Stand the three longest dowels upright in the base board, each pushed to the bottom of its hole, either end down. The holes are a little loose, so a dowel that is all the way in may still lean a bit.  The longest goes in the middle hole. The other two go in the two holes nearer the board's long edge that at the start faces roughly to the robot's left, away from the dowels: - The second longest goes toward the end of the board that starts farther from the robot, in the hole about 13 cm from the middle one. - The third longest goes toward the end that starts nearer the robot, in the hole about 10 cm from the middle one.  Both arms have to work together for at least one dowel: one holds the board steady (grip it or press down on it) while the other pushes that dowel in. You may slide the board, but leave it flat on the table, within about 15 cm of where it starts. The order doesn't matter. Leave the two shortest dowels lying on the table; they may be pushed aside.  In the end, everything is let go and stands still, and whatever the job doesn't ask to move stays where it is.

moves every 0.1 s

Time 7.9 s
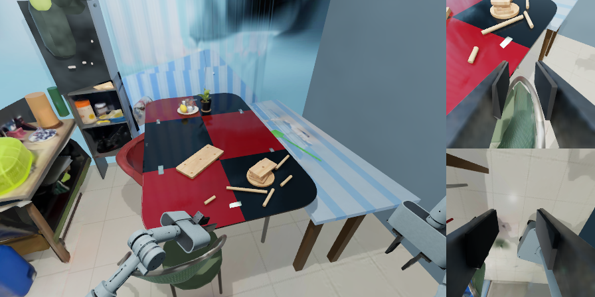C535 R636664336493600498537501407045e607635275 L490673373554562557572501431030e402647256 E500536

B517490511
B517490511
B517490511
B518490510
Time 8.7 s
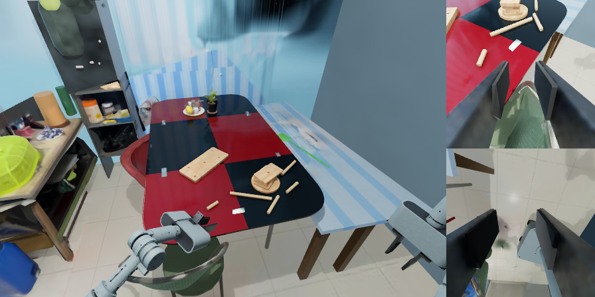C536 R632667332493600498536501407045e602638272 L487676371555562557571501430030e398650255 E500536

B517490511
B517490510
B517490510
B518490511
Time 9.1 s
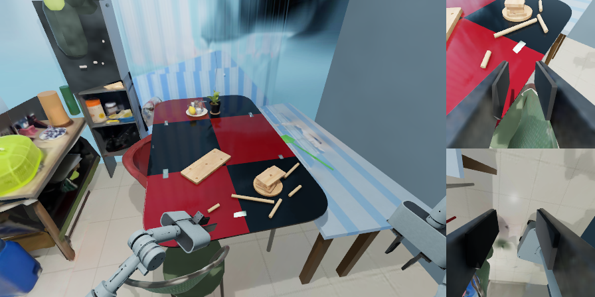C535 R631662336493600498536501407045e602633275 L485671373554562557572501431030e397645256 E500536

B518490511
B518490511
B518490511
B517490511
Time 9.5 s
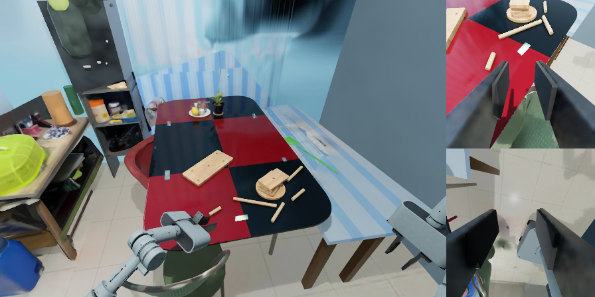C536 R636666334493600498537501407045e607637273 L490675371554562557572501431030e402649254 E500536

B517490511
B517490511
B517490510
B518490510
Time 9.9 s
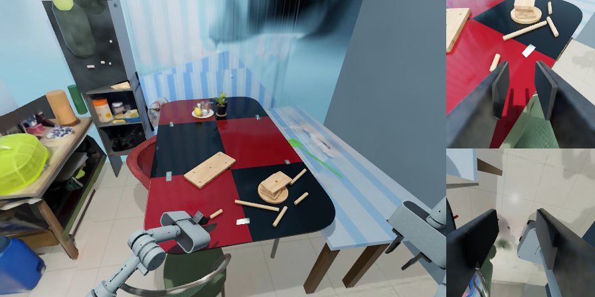C536 R636668331493600498537501407045e607639270 L490677368554562558572501431030e403650250 E500536

B518490511
B518490511
B517490511
B517490511
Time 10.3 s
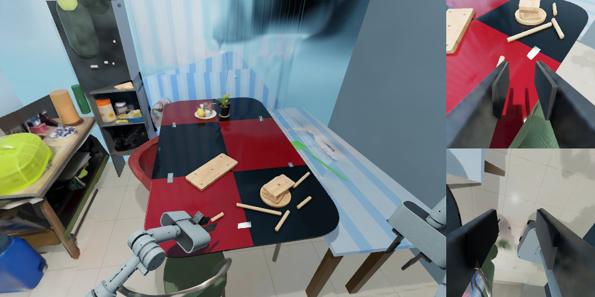C536 R632668331493600498536501407045e602639271 L487677370555562557571501430030e398651254 E500536

B517490511
B517490511
B517490510
B517490511
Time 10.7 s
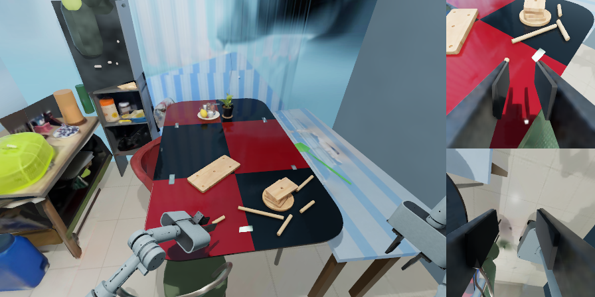C535 R634666333493600498535501406045e604637272 L488675371555562557571501430030e399649256 E500536

B517490511
B518490511
B518490511
B518489511
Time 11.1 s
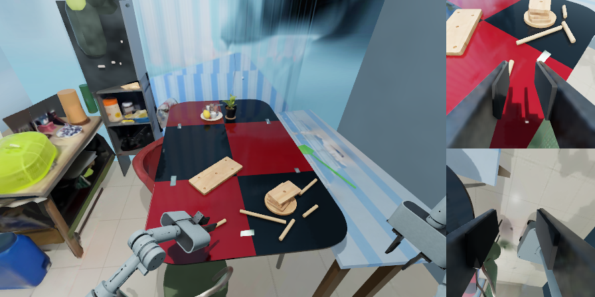C536 R638667331493600498536501407045e608638270 L492676369555562557572501430030e403650253 E500536

B517489510
B517489510
B517490511
B517490511
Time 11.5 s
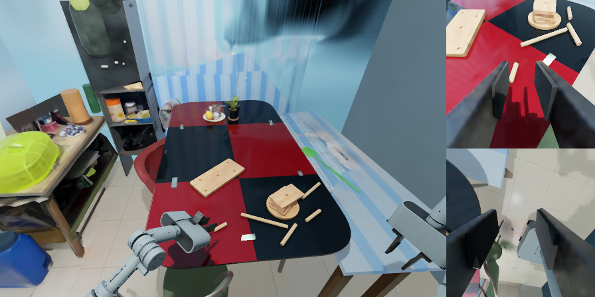C536 R634665335493600498537501407045e605636274 L488674372554562557572501431030e401648255 E500536

B517490511
B517490511
B517490510
B518490511
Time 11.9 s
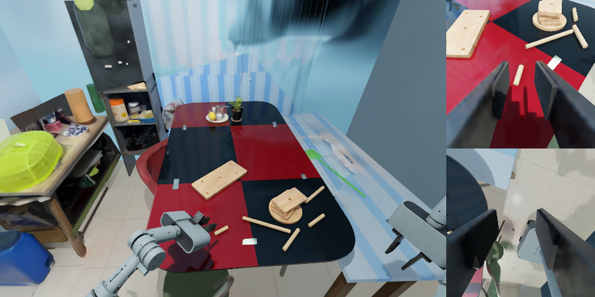C537 R635666333493600498536501407045e606637272 L489675370554562557572501431030e401649254 E500536

B518490511
B518490511
B517490511
B517489511
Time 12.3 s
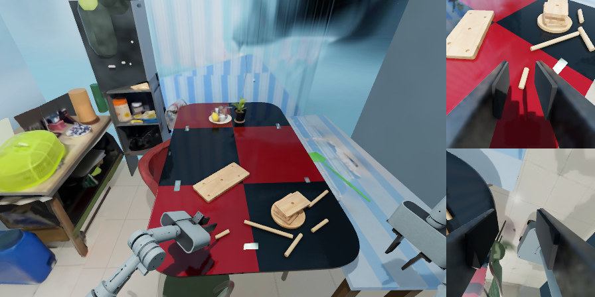C536 R636665334493600498536501407045e606636273 L490674371554562557572501430030e402648255 E500536

B517489511
B517489511
B517490511
B517490511
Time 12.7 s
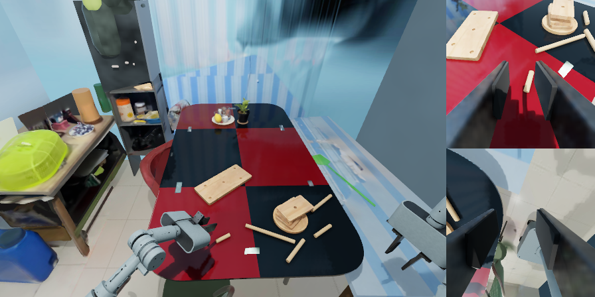C536 R633669329493600498536501407045e603640268 L487679367555562557572501430030e399652251 E500536

B517490510
B517490510
B518490511
B518490511
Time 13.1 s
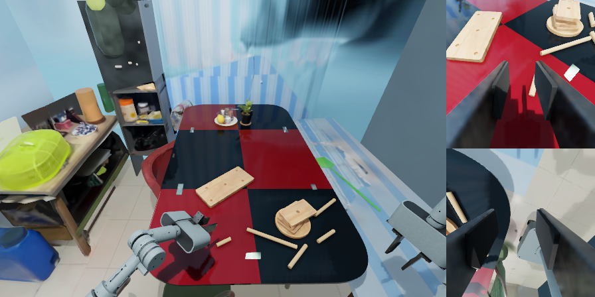C536 R634669338493600498538501407045e605640276 L487679373553562558573501432030e401652255 E500536

B518489511
B517489511
B517489511
B517490511
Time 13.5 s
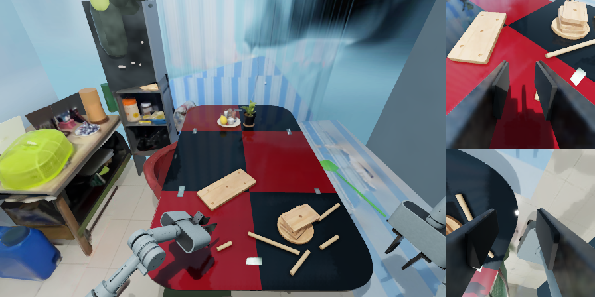C536 R635663332493600498537501407045e605634271 L488672369554562557572501431030e401646252 E500536

B517490510
B517490510
B517490511
B517489511
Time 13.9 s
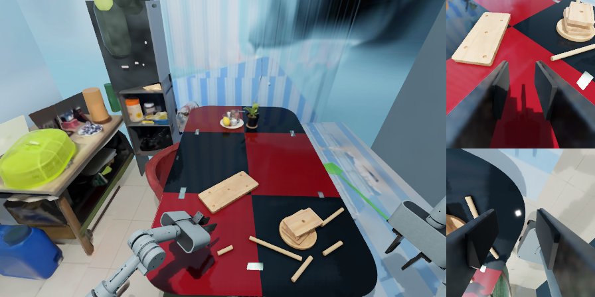C536 R637669338493600498537501407045e608640277 L491678375554562557572501431030e403652257 E500536

B517489511
B517489511
B517490511
B517490511
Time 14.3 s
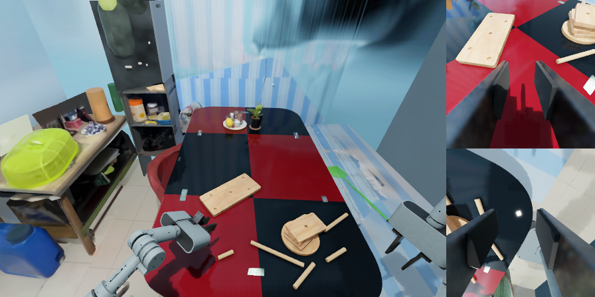C536 R635665334493600498535501406045e604636273 L489674373555562557571501430030e400648257 E500536

B517490511
B517490510
B517489511
B517489511
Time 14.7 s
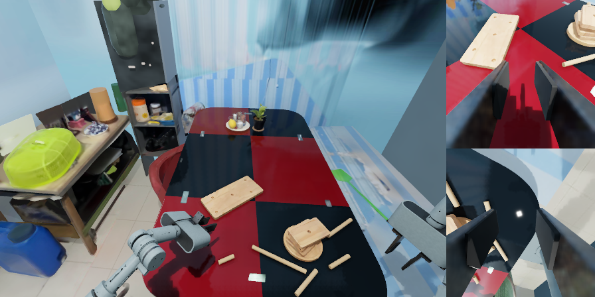C536 R634668332493600498535501406045e604639272 L489677371555562557571501430030e399651256 E500536

B517489511
B517490511
B517490511
B517490510
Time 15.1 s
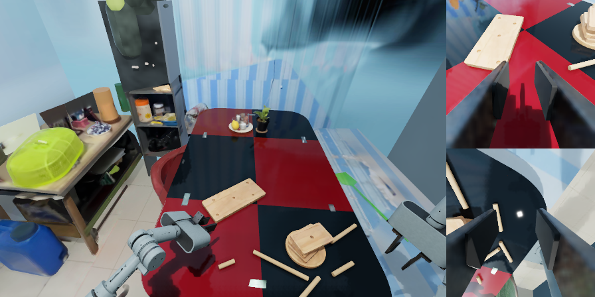C536 R636666335493600498537501407045e607637274 L490676372554562557572501431030e402649255 E500536

B517490510
B517490511
B517489511
B517489511
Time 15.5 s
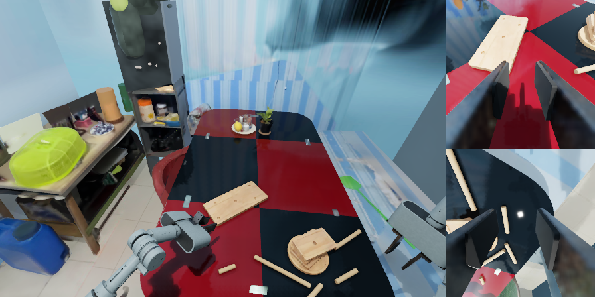C536 R640667333493600498535501406045e610638273 L494676372555562557571501430030e405650256 E500536

B518489511
B518490511
B518490511
B517490511
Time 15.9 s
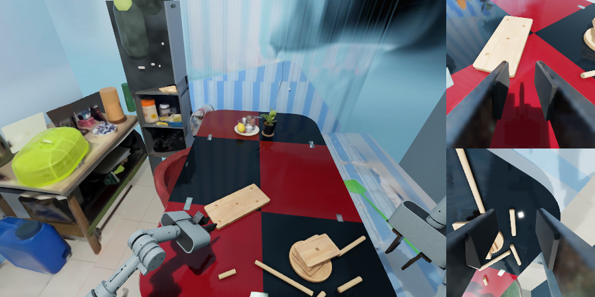C536 R636671332493600498536501407045e606642272 L490680371555562557571501430030e402654255 E500536

B517490510
B517490510
B517490511
B518490511
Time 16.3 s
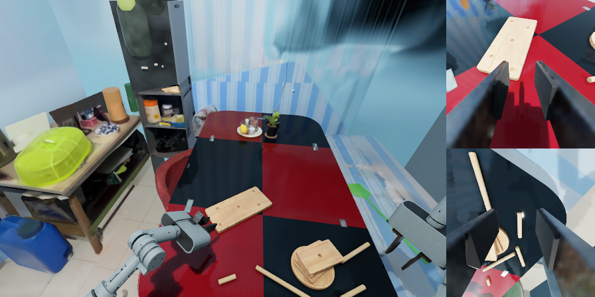C536 R634667334493600498536501407045e604638273 L488676372555562557572501430030e399650256 E500536

B518491511
B518491511
B518491511
B518491511
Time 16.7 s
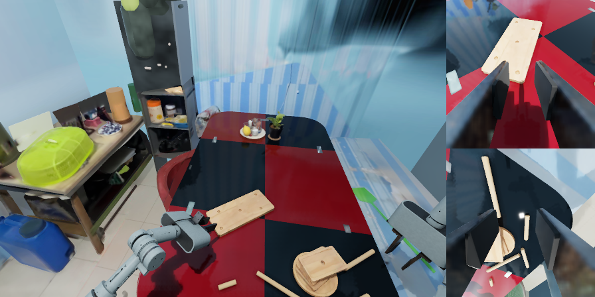C536 R637665339493600498536501407045e607636278 L491675377554562557572501430030e402648261 E500536

B518491511
B518491511
B517490510
B517490511
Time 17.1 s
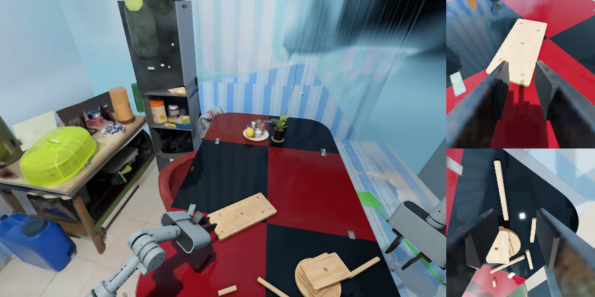C536 R634667331493600498535501406045e603638271 L489676372555562556571501429030e398650256 E500536

B517490510
B518491511
B514493508
B509496505
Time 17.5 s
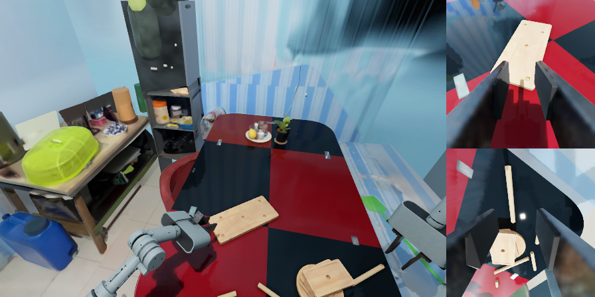C536 R632665333493600498536501407045e602636272 L486674371554562557572501430030e397648255 E500536

B505498503
hold
hold
hold
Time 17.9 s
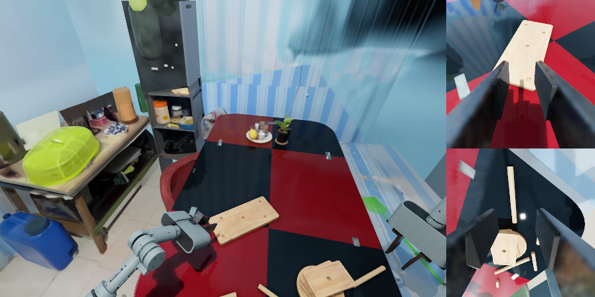C536 R636669335493600498536501407045e607640274 L491678372554562557572501430030e402652256 E496539

E355619
E355619
E399576
E469521
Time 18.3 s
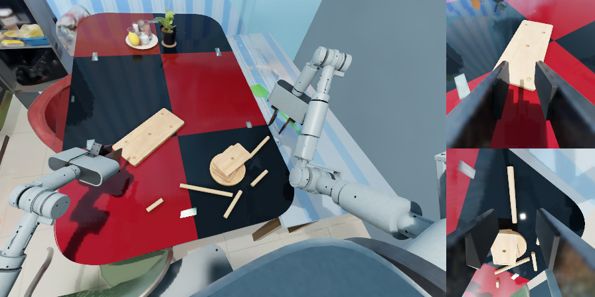C556 R575660384495600495575501433045e577631317 L428669351522562576596501471030e403643207 E472560

hold
hold
hold
R500504500498500501500 L500504504
R499508501497500502500 L501507508502500500500
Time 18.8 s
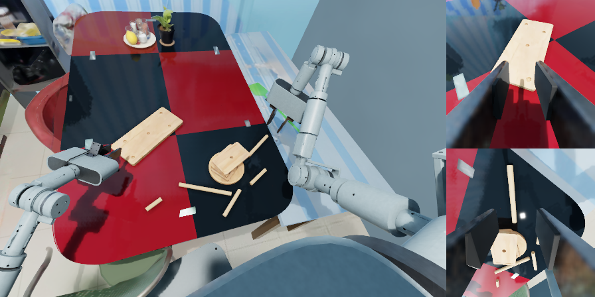C556 R574661385494600493575500434045e576631317 L428670352522561576596501471030e403643207 E471560

R497515502495500504500 L502516518505499499500
R496521502493499505500 L503525526506499498500
R496526503491499507500 L504531529507499498500
R495530504490500509500 L503532532508498498500
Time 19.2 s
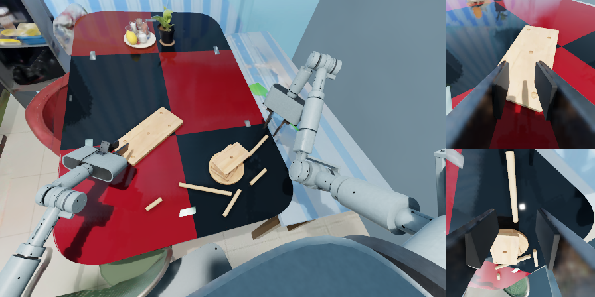C556 R572671386485597482575500434045e577629320 L430681364522552583596502473030e406642210 E471560

R495530504490500509500 L503533524507499498500
R495529503490499508500 L502529517506499498500e497495513
R496523503492499507500 L501523510503499499500
R496518502493500506500 L501519504
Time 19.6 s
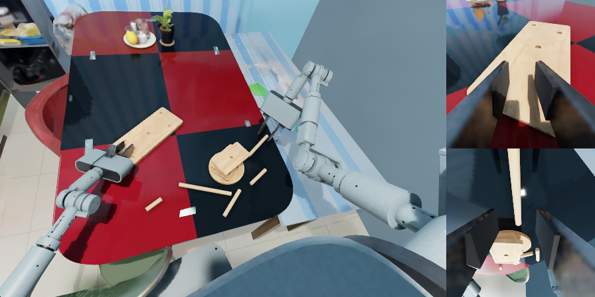C556 R570682387474592470576500435045e580625326 L430692370522545586597501475030e407641215 E471560

R498513502495500503500 L500512501
R499508501497499502500 L500507500
R499503501 L500503500
hold
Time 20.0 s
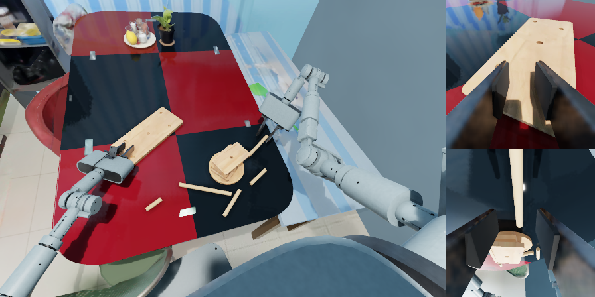C556 R570685388472590466576499436045e581623328 L430694370522545586597501475030e407640216 E471560

Re505502499
Re505502499
hold
hold
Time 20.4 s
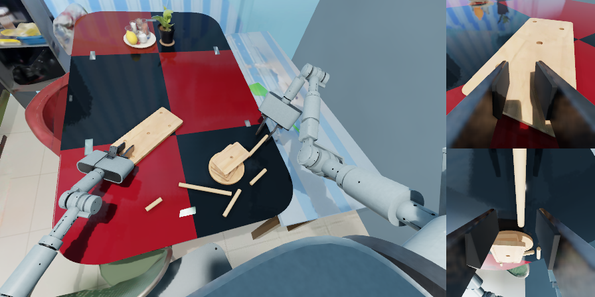C556 R569685388471590466577500436045e582623329 L430694370522545586597501475030e407640216 E471560

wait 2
L500501500
L500502500
L500503500
L500503500
L500503500
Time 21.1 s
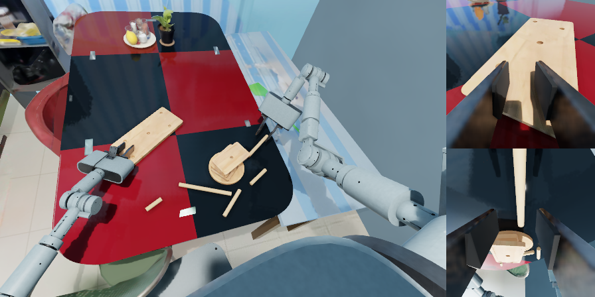C556 R569685388471590466577500436045e582623329 L430695370522545587597501475030e407640216 E471560

hold
hold
hold
L500502500
hold
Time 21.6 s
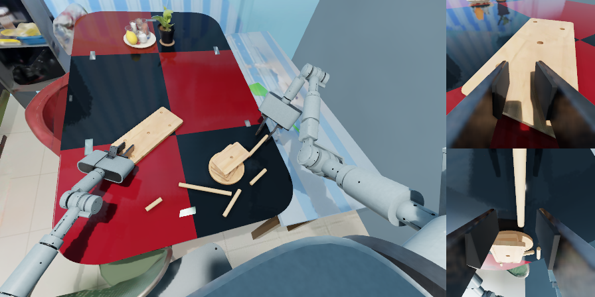C556 R569685388471590466577500436045e582623329 L429695371522544587597501475030e407640217 E471560

hold
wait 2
R501504500 L500501500
R501508500
R502515499
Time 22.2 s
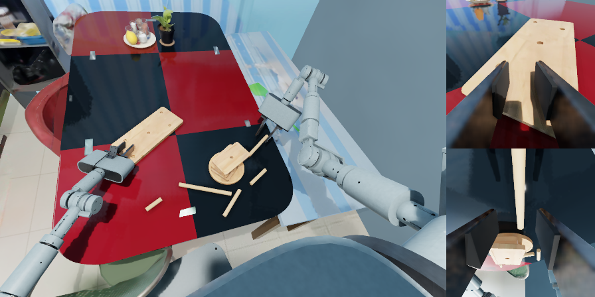C556 R570686388472590466577500436045e583623328 L430695371522544587597501475030e407640217 E471560

R502521498 L500501499
R502523498
R501523498
R500517499 L500501500
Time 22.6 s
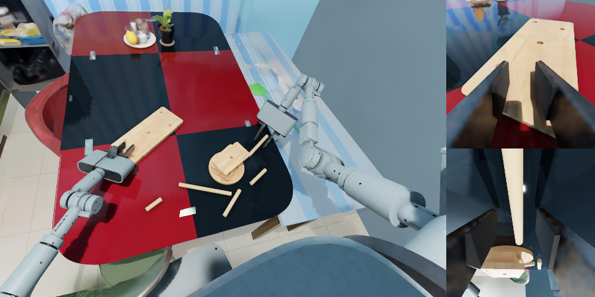C556 R570696388472590467576500435045e584624327 L430695371522544587597501475030e407640217 E471560

R500513499
R500509500
R500505500
R500502500e504502498
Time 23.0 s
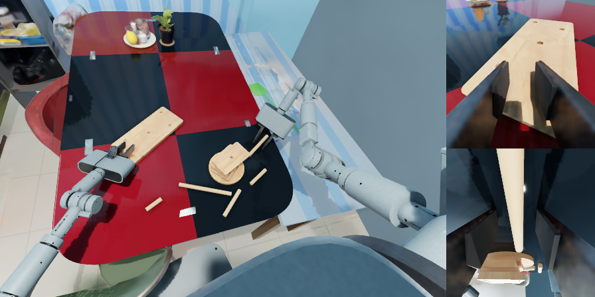C556 R570700388472590466576500436045e585624328 L430695371522544587597501475030e407640217 E471560

Re504503498
L500501500
hold
hold
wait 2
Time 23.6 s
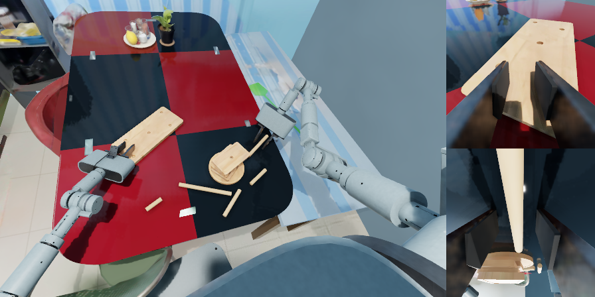C556 R570700388472590466577500436045e586624328 L430695371522544587597501475030e407640217 E471560

R500500500501501500460
R500500500501501500460 L500501500
R500501499500500500473 L500501500
R500500499500500500487
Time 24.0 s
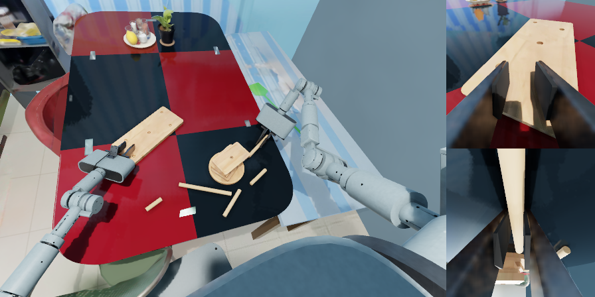C556 R571700388471590467576500435014e586625327 L430695371522544587597501475030e407640217 E471560

R500500500500500500487 L501501500
R501501500500500500487
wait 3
L500501499
R500493500
R501486501
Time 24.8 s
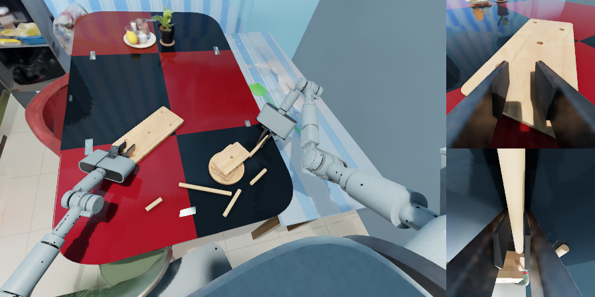C556 R571698387471590467576500435014e586625327 L430695371522544587597501475030e407640217 E471560

R504473503503496498490
R505460504505493496490
R501452505509489493490
R497447507513485492490 L500501500
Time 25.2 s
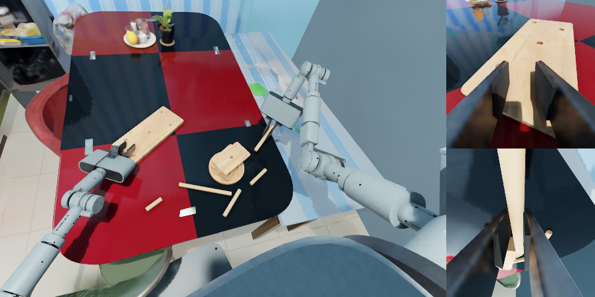C556 R573681389483595473584500445014e583626326 L430695371522544587597501475030e407640217 E471560

R483450509514484493490
R473455511514485493490
R459467512514485494490
R451479512514485495490
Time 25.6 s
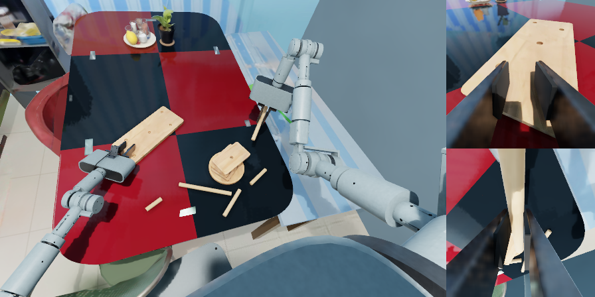C556 R559664394497600491594500466014e575626324 L430695372522544587597501475030e407640217 E471560

R446487511515484496490e479502492
R444494511515484497490e480503489
R444497510514485497490
R443497510514485498490
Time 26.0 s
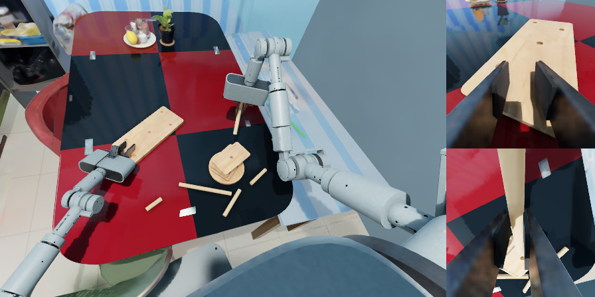C556 R536662399501599513599500488014e566627320 L430695372522544587597501475030e407640217 E471560

R444498511515484499490
R444498511515484500490 L500502500
R444499511514485501490
R445500512514485501490
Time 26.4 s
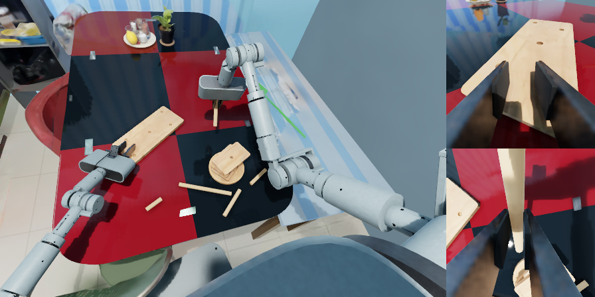C556 R512660406495593536599501511014e559628315 L430695372522543587597501475030e407640218 E471560

R446500514514485502490
R445501515514485503490
R446502516514485504490
R448503516513485505490 L500501499
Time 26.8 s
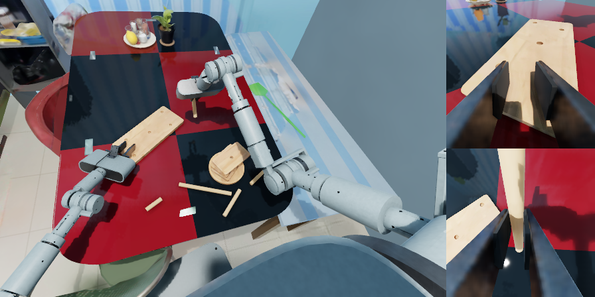C556 R488659414480582553594500534014e556629312 L430695372522543587597501475030e407640218 E471560

R447503517513485506490e492501493
R447504518513485506490e492499495
R447504517512485507490
R448504517512485507490
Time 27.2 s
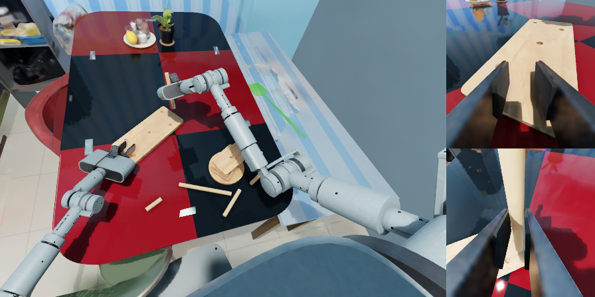C556 R464661422459568561583501555014e554629311 L430695372522543587597501475030e407640218 E471560

R453507516510487507490
R458511515507489506490
R479520508504495503490
R498528501e496502494
